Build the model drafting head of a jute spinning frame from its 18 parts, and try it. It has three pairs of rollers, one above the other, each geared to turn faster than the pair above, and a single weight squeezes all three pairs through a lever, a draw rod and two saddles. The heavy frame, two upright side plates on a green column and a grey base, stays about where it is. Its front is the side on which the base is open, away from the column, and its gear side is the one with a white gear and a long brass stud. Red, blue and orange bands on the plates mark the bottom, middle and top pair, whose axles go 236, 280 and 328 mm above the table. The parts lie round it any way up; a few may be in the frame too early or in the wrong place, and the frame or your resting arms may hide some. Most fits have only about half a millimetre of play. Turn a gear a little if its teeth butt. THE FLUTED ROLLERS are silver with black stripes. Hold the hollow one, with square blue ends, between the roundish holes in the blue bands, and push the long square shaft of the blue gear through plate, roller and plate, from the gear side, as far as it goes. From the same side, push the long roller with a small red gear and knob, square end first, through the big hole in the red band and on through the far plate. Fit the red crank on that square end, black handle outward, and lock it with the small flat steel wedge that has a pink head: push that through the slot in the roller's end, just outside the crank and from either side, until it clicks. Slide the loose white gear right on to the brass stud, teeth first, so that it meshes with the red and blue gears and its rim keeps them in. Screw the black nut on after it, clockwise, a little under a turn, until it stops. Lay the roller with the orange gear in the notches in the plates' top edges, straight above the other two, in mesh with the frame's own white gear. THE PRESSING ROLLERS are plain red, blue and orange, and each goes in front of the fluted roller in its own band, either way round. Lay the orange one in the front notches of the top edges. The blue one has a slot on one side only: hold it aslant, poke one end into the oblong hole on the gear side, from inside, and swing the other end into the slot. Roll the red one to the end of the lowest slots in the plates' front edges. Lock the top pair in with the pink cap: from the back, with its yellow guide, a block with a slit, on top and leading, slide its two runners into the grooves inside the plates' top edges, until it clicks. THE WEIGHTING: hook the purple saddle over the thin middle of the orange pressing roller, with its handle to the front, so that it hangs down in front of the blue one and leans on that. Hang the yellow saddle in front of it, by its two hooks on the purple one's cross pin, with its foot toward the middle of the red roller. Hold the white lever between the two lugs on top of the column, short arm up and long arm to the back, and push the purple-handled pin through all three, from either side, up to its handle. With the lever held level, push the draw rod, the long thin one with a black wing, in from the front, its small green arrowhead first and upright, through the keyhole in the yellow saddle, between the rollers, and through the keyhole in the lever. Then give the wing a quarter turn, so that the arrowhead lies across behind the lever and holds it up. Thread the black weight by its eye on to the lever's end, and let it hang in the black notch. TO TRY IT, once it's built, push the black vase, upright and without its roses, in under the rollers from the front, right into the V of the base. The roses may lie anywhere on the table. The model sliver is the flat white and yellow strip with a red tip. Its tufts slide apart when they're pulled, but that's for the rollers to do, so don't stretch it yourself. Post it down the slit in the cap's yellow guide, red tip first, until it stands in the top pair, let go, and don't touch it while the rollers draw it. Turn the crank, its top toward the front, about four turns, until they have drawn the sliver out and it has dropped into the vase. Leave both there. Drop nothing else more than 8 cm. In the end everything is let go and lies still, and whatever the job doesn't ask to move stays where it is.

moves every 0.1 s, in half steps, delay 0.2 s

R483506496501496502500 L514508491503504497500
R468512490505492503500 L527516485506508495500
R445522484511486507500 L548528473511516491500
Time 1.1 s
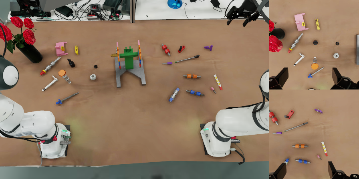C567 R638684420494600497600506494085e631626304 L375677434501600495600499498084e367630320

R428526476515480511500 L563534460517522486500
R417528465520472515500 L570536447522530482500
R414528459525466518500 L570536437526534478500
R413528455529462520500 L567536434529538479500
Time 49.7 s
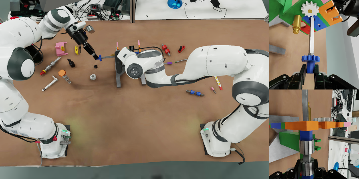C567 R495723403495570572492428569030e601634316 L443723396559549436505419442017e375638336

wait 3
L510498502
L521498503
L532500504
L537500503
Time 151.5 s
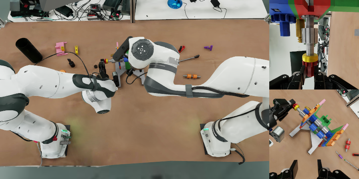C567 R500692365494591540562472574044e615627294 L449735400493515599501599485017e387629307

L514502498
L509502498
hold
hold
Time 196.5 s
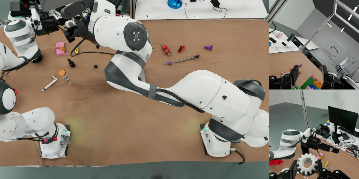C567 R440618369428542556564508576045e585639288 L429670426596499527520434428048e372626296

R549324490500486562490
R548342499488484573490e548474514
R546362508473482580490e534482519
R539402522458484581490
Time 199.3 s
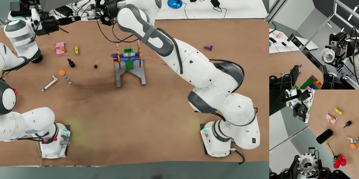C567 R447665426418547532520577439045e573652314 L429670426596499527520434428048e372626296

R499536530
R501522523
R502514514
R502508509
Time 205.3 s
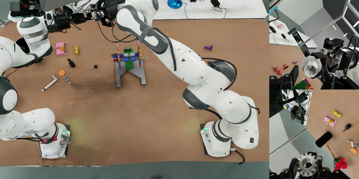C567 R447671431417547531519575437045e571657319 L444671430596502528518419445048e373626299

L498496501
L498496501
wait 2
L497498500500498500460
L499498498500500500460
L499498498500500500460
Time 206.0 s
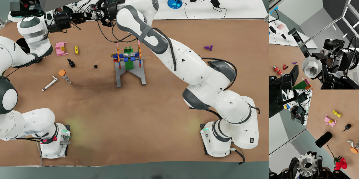C567 R447671431417547531519575437045e571657319 L444671431596502528518418445047e373626299

L499498498500500500468
L499500498500500500472
L499500498500500500473
L499500498500500500473
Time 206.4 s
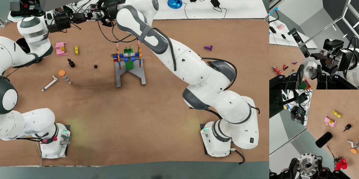C567 R447672431418547531519575437045e571657319 L444671431596502528518418445027e373626299

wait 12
R499498498500500500518
R499498498500500500518
R499498498500500500518
R499498498500500500514
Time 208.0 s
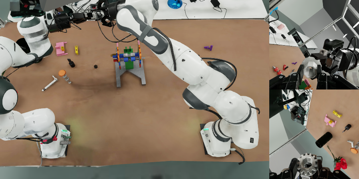C567 R447671431418547531519575437048e571657319 L444670431596502528518418445027e373626299

R504500505
R508502509
R508502509
R508502509
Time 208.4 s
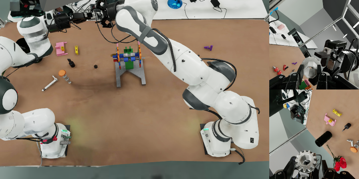C567 R446671430417547531519576437062e571657318 L444671431596502528518418445027e373626299

R506502508
R506502508
R506502508
R506502508
R506502508
R505504506
R504504505
R503504503
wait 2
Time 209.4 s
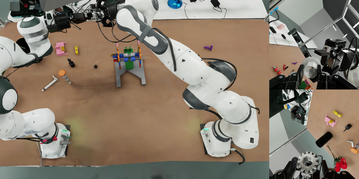C567 R447671431418547532519576437062e571657318 L444671431596502528518418445027e373626299

hold
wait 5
R509494495 L501514489494500499490
R521486491 L502526480492502499490
R533480486 L503546466482504497490
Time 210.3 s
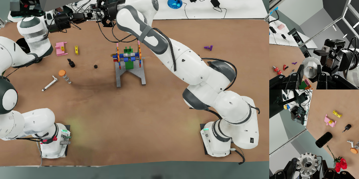C567 R447671431418547531519575437062e571656318 L444671431596502528518418445027e373626299

R542474481 L503556453474506493490
R547468479 L501574445466508494490
R553458482 L499590436461508494490
R548458489 L495586441466508497490
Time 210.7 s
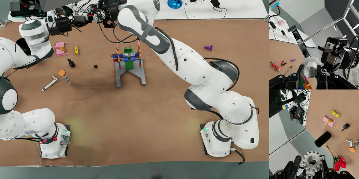C567 R449672429418548530519574436062e573654317 L445676427597501526513412454027e373626299

R553454485 L495590441466508497490
R553466479 L495582447466510497490
R545480476 L497566459471510496490
R547464472502498496510 L498570463469510494490
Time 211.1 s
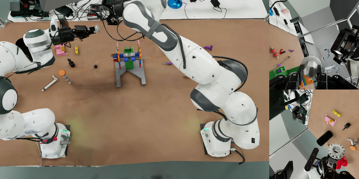C567 R455664428417546532517575436062e578648314 L445689419597503523510405470027e373626300

R550448469502498496510 L499576464468512493490
R545446470502498496510 L500572472469512494490
R548436470 L502576475471512493490
R551434471 L503576479471510493490
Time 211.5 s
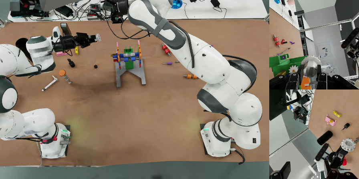C567 R461657426417546532518576438072e583643311 L445699413598504520507401485027e372626302

R554430468 L506580476471512493490
R542450473495498497500 L505562481478510495490
R545452473495498497500e537474479 L507562484479510494490
R550452476495498497500 L510566484478510492490
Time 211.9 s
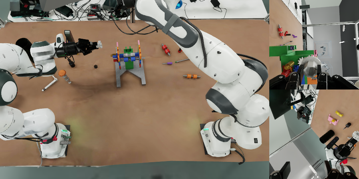C567 R467645423417545533518577439072e588639308 L445710410598504518504400498027e370627308

R558444475493500495500 L513576479475512492490
R546458477493500495500 L512562483479510494490
R553458476495498497500 L514556488482510494490
R561460480495498497500 L516550492482510494490
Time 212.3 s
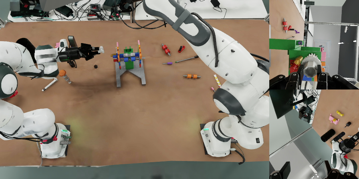C567 R474635421417545533518577439072e594635306 L447719407599503516502400509027e369629315

R570456481496498495500 L520550493482510494490
R557468481495496497500 L517538496486510496490
R564472483506492495500 L527530501489510496490
R575480487518488490500 L534524506492510496490
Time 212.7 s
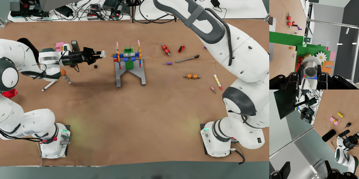C567 R482627420418545534518578440072e601632306 L449726405599502514500401517027e367631321

R564488489519488492500 L532518507493508498490
R570496491526484491500 L525514508496506498490
R580506496535482489500 L518512509
R560514494528486493500e624492540 L512510511
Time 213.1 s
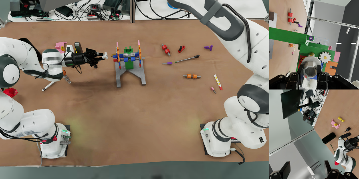C567 R492622421419545537523583449072e613629307 L452728405599501512498402520027e367632325

R559524490529482491500e627498540 L509508511
R559534490535480489500 L509508511
R566550495538482484500 L509508511
R570562499540482482500 L509508511
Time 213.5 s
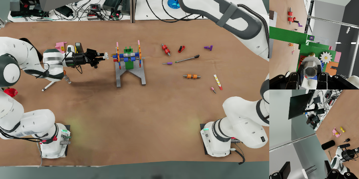C567 R503623423420544541531588465072e628628311 L452728405599500512498402520027e367632326

R558556498531486484500 L509508511
R555564501524488482500 L508508509
R552570503521490478500 L507508505
R555580506519492476500 L504506502
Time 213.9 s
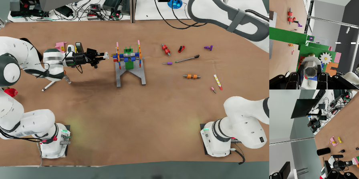C567 R513630425421543544539590482072e640629313 L453728406599500511498402520027e367633327

R539564504515494480500 L502504499
R539568504511494478500 L499502496
R539574506509492474500 L499500496
R545586510507490468500 L498500494
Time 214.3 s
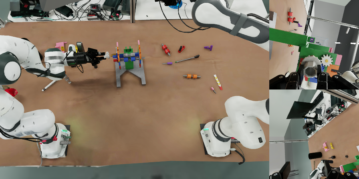C567 R520639428425548545548587489072e645629313 L454729407599500511497402521027e366633329

R535572505504492473500 L498500494
R536576506501490473500 L498500494
R538584508500490472500 L498500494
R544596513499490467500 L498500494
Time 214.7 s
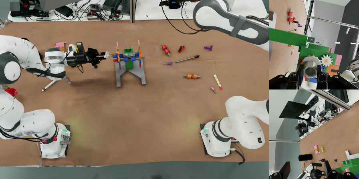C567 R526648430429555545558581492072e646629312 L454729407599500511497402521027e366633329

R535578510500492474500 L498500494
R531580513498490470500 L499500496
R529588513496488464500
R527588514496488464500
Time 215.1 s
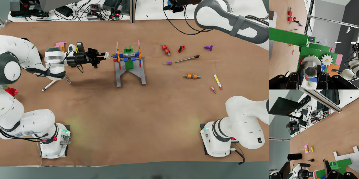C567 R532658432434563541567574494072e646630313 L454729406599500511498402521027e366633329

R528592521497488459500e449496514
R528592524497486456500
R524576522498488457500
R525576524498486457500
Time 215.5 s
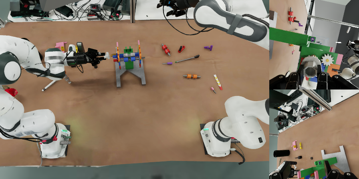C567 R536671433442574534578563496072e643630315 L454730406599500510498402521027e366633329

R526578522498486457500
R526580522498486460500
R525582521498486460500
R527580517496484461500
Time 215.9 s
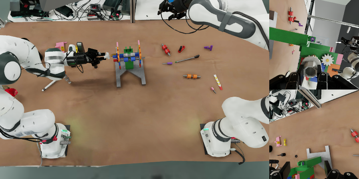C567 R540684437453584528588548501072e636630319 L454730406599500510498402521027e366633329

R530582514496482461500
R530588511493482464500
R527594511489482465500
R523596512487482469500
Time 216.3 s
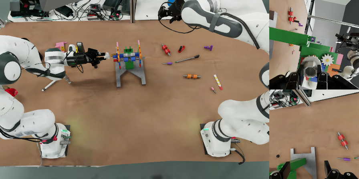C567 R545695441468591526595531508072e632632324 L454729406599500510498402521027e366633329

R519600513487482469500
R517602514487482469500
R516594513489484471500
R515594511487484469500
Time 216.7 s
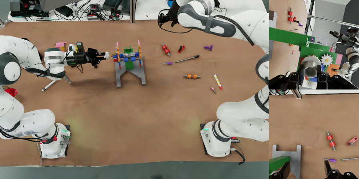C567 R549709443482596521598515516072e632637333 L454729406599501510499402521027e366633328

R517596512489484468500
R516592513490484469500e468542555
R516594513491484471500e467542551
R517598512493482470500
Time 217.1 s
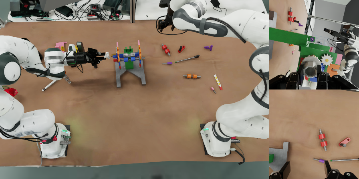C567 R552722446494599516597502523072e630642342 L454729406599501510499402521027e366633328

R520600512493480470500
R514576507494484477500
R515578508492484478500
R516582510494482477500
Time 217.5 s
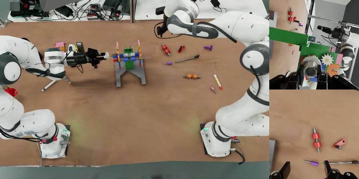C567 R554735448506599514595490529072e626648348 L454729406599501510499402521027e366633328

R520592512493482472500
R514578507492484478500
R511582507493486480500
R512586508495486481500
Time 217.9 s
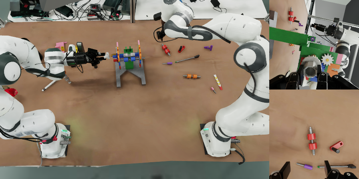C567 R557746450514598513592482534072e624653353 L454729406599501510499402521027e366633328

R516590510495486481500
R512574505496488485500
R509568505497492490500
R507558505496492493500
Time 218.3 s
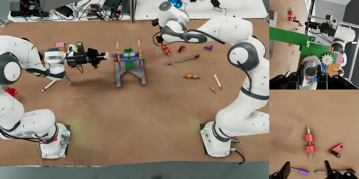C567 R559758452520597512589477538072e622658357 L454729406599501510499402521027e366633328

R507554505498494494500
R505550506499494496500
R501542504499494496500
R500538503500494497500
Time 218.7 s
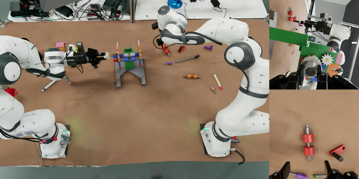C567 R561764453521597511589476539072e621662360 L454729406599501510499402521027e366633328

R498534501500494497500
R497532500502494496500e485510504
R499532498501494494500e485510504
R500534497501494494500
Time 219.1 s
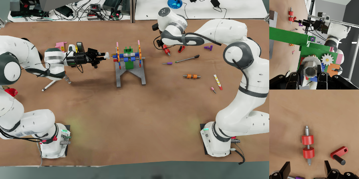C567 R562767454521597511589477539072e621663361 L454729406599501510499402521027e366633328

R499534496499494496500
R498528494499494496500
R498524494499494496500
R498518494499494496500
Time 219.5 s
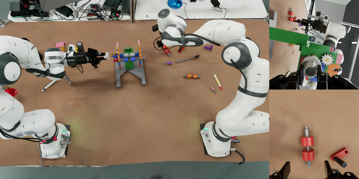C567 R562770454521597511589476539072e620664361 L454729406599501510499402521027e366633328

R496516495499494496500
R496516495499494496500
R496516495499494496500
R496516495499494496500
R496516495499494496500
R496514495500494497500
R499510498
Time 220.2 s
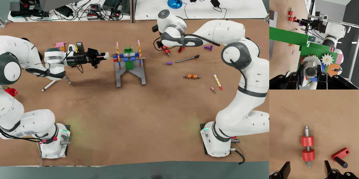C567 R562771454522597511588475540072e620664362 L454729406599501510499402521027e366633328

hold
hold
hold
hold
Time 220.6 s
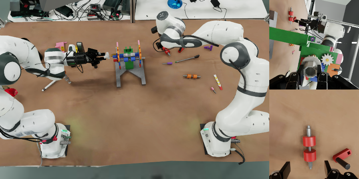C567 R561773454522597512587475541072e620665362 L454729406599501510499402521027e366633328

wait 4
L506500501500504500490
L510498499500506497490
L513498500499508496490
L513498500499508496490
L511498501499506496490
L509500505499506496490
L509500505497506497490
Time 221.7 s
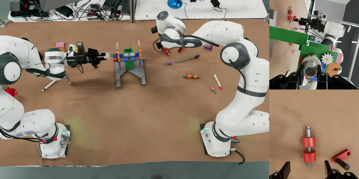C567 R561773454522597512587475541072e620665362 L454729405600501510499402521027e366633328

L509500505497506497490
L508500504497506497490
L508502504497506497490
L508502504497506497490
L508500504497506497490
L509500505497506497490
L509500505497506497490
L509500505497506497490
L508502504497506497490
L509502505497506497490
L512502505
L512502505
L512504505
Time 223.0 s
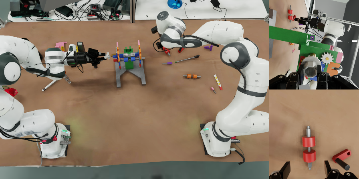C567 R562773454522597512587475542072e620665362 L454729405600501509499402520027e366633328

L511504507
L508504506
L508506506
L508506506
L508506506
L508506506
L508506506
L508504506
L507504505
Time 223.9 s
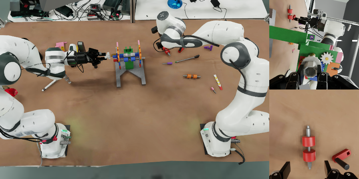C567 R562772454522597512587475542072e620665362 L455729405600500508499402521027e366634329

L505502503
hold
hold
hold
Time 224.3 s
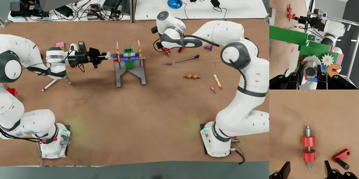C567 R562772454522597512587475542072e620665362 L456729406600499507498402522027e366635331

L506498498
L512500498
L510500499
L507500502
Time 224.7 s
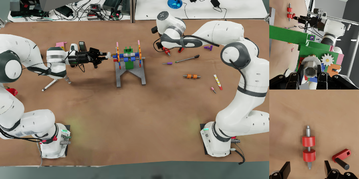C567 R562772454522597512587475542072e620665362 L457729406600499506498402522027e366635331

L504500505
L501502504
L501502504
L501502504
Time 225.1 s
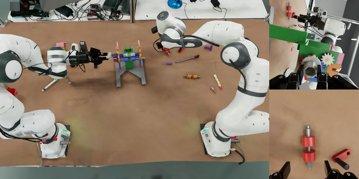C567 R562772454522597512587475542072e620665362 L457729406600499506498402522027e366635331

L501502504
L501502504
L501502504
L501502504
L501502504
L501502504
L501502504
L501502504
hold
L507500502
L511498501
L511498501
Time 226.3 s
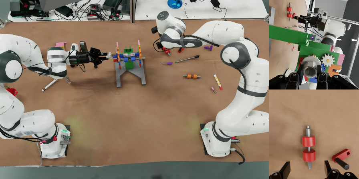C567 R562772454522597512587475542072e620665362 L457729406600500506498402522027e367635331

L508498501
hold
hold
hold
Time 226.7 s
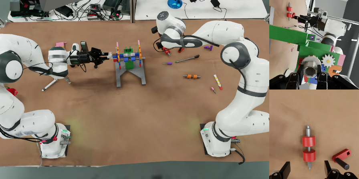C567 R562772454522597512587475542072e620665362 L459729406600499506498402522027e367635331

hold
L500500503
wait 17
L507500502
L513500503
L513500503
L513500503
L511500501
L511500501
L511500501
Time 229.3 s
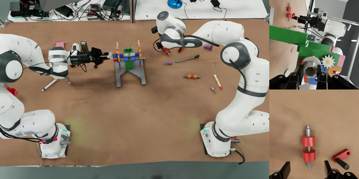C567 R562772454522597512587475541072e620665362 L459729407600499507498403522027e367635332

L511500501
L511500501
L511500501
L511500501
L511500501
L511500501
L510500499
L510500499
L512498498
L513498497
L513498497
L513498497
L512498495
L512498495
L510498497
L510498497
L510498497
L510498497
L510498497
L510498497
L510498497
L512498495
L512498495
L506498498
L500500497
L493500498
L487502497
L487502497
L487500497
L487500497
L487500497
L487500497
L487500497
L489500496
L489500496
L492500494
L492500494
L492500494
L492500494
L492500494
L492500494
L492500494
L493500495
L495500494
